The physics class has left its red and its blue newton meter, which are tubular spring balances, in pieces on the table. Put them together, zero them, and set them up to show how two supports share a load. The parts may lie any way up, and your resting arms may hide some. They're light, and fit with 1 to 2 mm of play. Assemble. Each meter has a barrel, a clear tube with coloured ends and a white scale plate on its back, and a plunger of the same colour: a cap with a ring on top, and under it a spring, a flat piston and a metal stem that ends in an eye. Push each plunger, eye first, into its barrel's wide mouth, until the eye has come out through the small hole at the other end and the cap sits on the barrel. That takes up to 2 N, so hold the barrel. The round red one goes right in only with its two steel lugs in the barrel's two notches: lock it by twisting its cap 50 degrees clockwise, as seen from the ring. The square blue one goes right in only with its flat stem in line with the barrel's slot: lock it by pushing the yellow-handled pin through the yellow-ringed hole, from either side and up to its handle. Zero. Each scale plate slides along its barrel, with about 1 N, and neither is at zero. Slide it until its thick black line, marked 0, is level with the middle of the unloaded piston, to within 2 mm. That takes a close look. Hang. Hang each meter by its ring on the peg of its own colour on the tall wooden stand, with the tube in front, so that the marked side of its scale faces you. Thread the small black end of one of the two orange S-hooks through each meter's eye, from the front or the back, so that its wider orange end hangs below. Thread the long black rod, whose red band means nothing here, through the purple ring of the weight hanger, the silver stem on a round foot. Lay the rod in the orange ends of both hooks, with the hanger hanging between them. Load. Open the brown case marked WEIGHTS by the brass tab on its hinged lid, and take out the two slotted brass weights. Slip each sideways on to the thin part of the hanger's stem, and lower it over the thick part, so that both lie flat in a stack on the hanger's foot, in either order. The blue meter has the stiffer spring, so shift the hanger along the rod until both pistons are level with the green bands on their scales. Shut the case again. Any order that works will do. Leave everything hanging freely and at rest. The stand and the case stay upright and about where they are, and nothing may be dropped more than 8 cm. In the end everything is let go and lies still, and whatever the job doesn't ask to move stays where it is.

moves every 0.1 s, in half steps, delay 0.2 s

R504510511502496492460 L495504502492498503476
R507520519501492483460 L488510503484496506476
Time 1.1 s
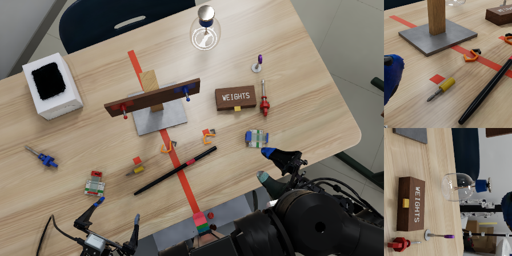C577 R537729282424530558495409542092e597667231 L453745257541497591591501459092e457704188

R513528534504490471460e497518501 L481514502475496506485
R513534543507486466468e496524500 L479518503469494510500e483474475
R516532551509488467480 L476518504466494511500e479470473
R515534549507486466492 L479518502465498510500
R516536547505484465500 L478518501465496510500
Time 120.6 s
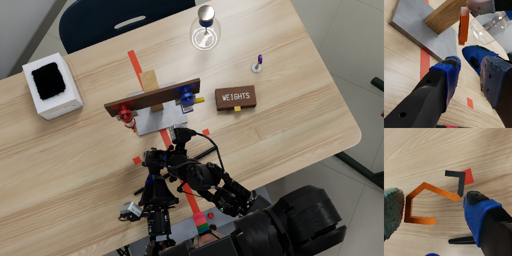C577 R470750290434567536574565515040e549714239 L472749278486507599564425514015e469708190

R500496504
R500496504
R500496504
R500496504
hold
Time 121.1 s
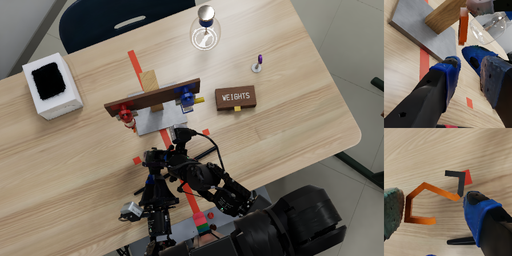C577 R470750290435567536575565515039e549714239 L472749278486507599564424514015e469708190

hold
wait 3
L495500515499498502500
L493502525
L493502525
L493502521
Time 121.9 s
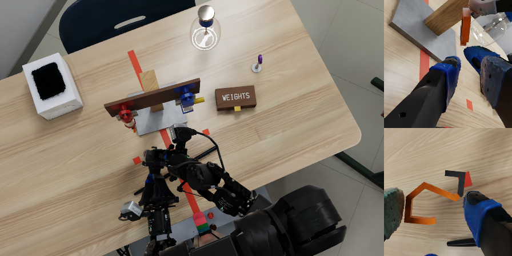C577 R470750291435566537575565515039e549714239 L472749279486507599564424514015e469709191

L493502519
L493502519
L492502516
L492502516
L494502517
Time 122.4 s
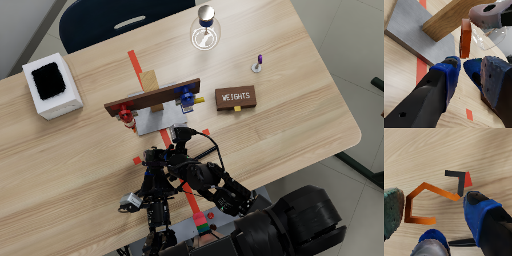C577 R470750291435566537575565515039e549714239 L471749284486506599564424514015e469710194

L496502514
L497502507497498501484
L497502503497498501484
L497500501499500502494
L500500500500500500495
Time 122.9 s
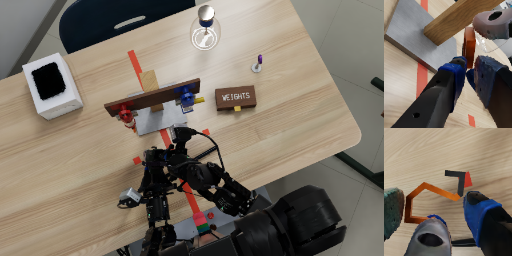C577 R470750291435566537575565515039e549714240 L470750287485507599564425515006e469711196

L499500502500500500495
L497500501499500502495
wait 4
R501502498499500502514
R501502498499500502511
R503502499500500500507
hold
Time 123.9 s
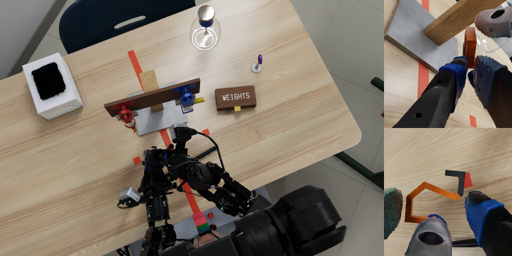C577 R470749291435566537574565515046e549714239 L470750287485508599564425516005e469711196

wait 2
R515486496501498507500
R529470494502494514500
R536454493505496522500
R535446490506498529500
R529444485506502534469 L504482495506502492495
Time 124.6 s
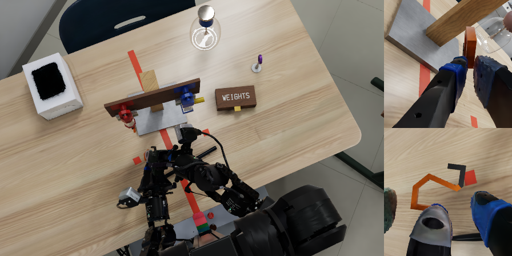C577 R473745290429561536569570518050e554713238 L470750287484508598564425516005e469711196

R528446487506504534469e549476470 L509464491510506483496
R525446485506504534482e545476474 L512444483515510476495
R526448486507504532500 L513436477518510471495
R525448483506504534500 L513430477519510469495
R525448483506504534500 L514430475519512469495
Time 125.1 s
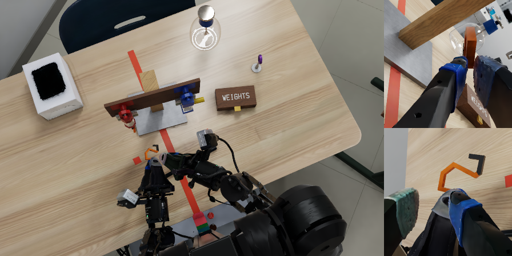C577 R480730285414532540543588523019e566707230 L472739286490498599552415503005e467709192

R525448483506504534500 L513428477519512469495
R523448484506504534500 L513430477519512469495
R523450484506504531500 L514428478520512470495
R523450484505504533500 L517428477519512469495
R525448483506504534500 L516428479519512467495
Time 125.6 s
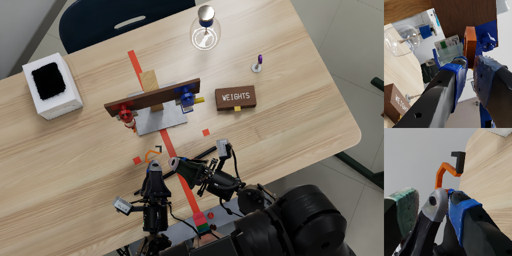C577 R485717281410505543518595527019e572702224 L475722282496482598529406484005e463705186

R525450483506504534500 L516428479519512467495
R516476490502502519500 L510460487511508481495e478490496
R505498498 L505488494503504495495e482494501
R500504500
hold
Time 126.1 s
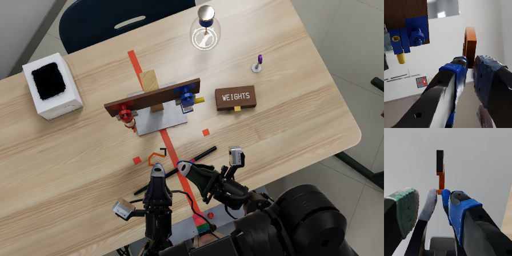C577 R490706278413480545494595532019e574698221 L478707278499469595505405469005e460702183

hold
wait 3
R487500505
R476498509
R476494509
R477492507502500501500
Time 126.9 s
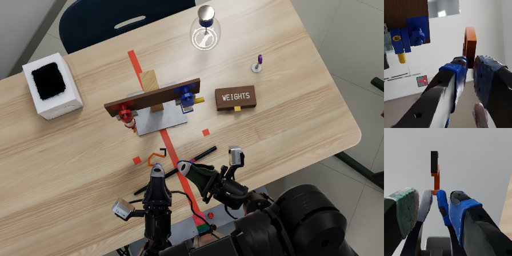C577 R488707279413482546496595531019e573699221 L478707278500469595506405469005e459701184

R480494506
R480492504e495512515
R482494505e498512519
R482494505
R484496506
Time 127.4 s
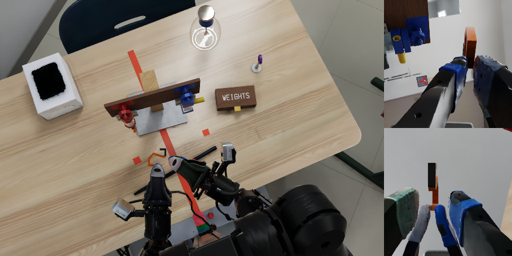C577 R485706281414481547496595531019e570702223 L478708278500469595506405469005e459701184

R487494505
R491496500503498499481
R494496499502498501481
R496498498500498500493
R496498498
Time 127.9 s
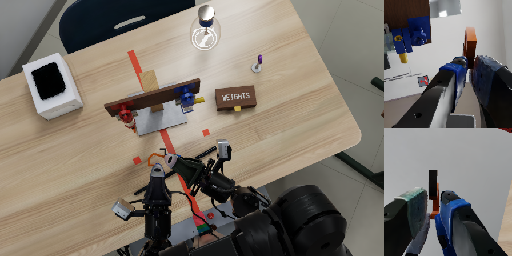C577 R483705282413481546496595532005e569703225 L478708278499470595506405470005e459701184

R496498498
R496498498
hold
hold
hold
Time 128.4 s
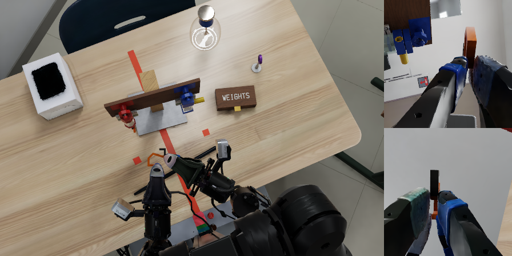C577 R482705282413481546496595532005e569703225 L478708278499469595506405470005e459701184

hold
L500500500500500500514
L501500498500500500511
L500500500500500500508
hold
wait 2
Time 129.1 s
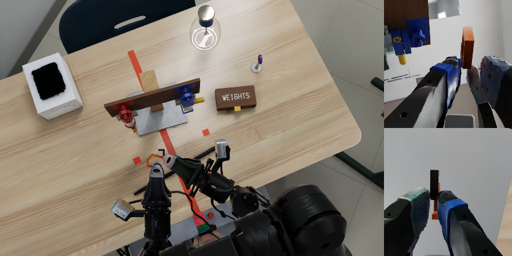C577 R482706281413482545497595531005e569704225 L478708278499469595505405469015e459701183

L500506487
L500512476
L499518464
L499520460
R517506510507508494497 L498516475496502505540e473486496
R536510519511514485497 L503510495494506508540
R552518526514520478497 L497502505498506510540
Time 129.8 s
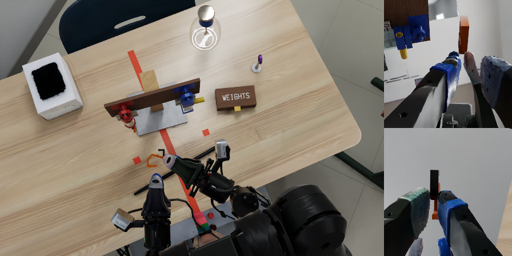C577 R482706281413482545497595532004e569703224 L478710272499468595505405468021e457699181

R558520527518522475497 L496500509498506510524
R560526528519524473497 L495500511498506510512e466496517
R558528527521524474497 L495498511499508511500e462494520
R554530527521524474497e516484494 L496498514499508511500
R550532525519524473497e513488495 L495498515499508513500
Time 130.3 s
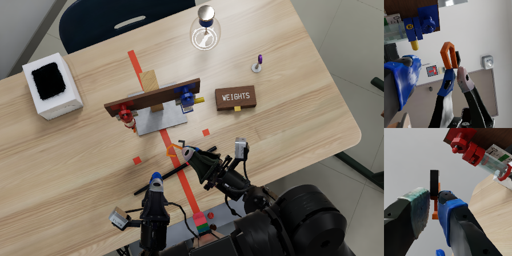C577 R495709288420489559523585547004e573699221 L478711273508472596512405471069e451697183

R543532522517522473497 L500500515499510513500
R541532521517524473497 L498504519497508512500
R534532522519524473497 L499506522497508512500
R528534521518524475497 L501508522499510513500e475500526
R521534521518526475497 L499510526498510514500e476502529
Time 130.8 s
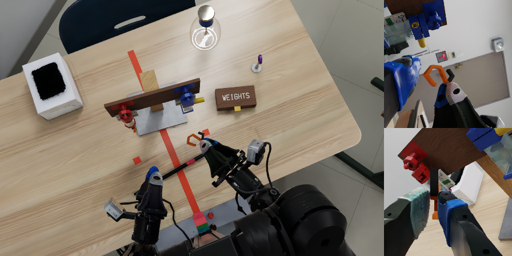C577 R504716293431494572550567554005e573698219 L477711277517475595519406472069e446697187

R516534523520526476497 L497512530497510516500
R506534520520524476497 L498512532498510514500
R500536520518524475497 L502514534498510514500
R491538516517522477497e471526520 L502516538497510516500
R484538515519522478497e471530529 L503516541497510516500
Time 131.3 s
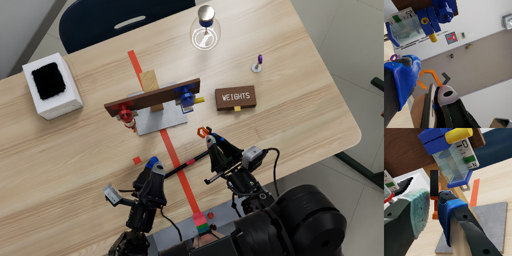C577 R507723298444494583572545552005e566701218 L478714282528479594526408472069e443698192

R474540512520520476497 L504516544498510514500
R471542515518522475497 L505518546498510514500
R467544515518522475497 L506520549498512514500
R467544515517520477497e451530550 L506518549498512514500
R476530509509512484497e477520545 L502510534498506510500
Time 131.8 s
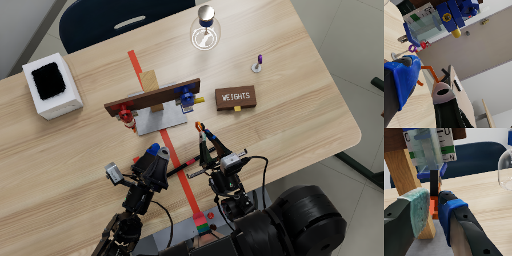C577 R503732302460488591589519541005e556708224 L480719291539487591536411472069e442701200

R473524505508508486497 L502506529498504508500e517518516
R481524507511510485497 L505512527498506508500e520520514
R483524508507510490497 L502512525500504504500
R490514513503506495497 L503506512
R497508516e502506529 L501498507
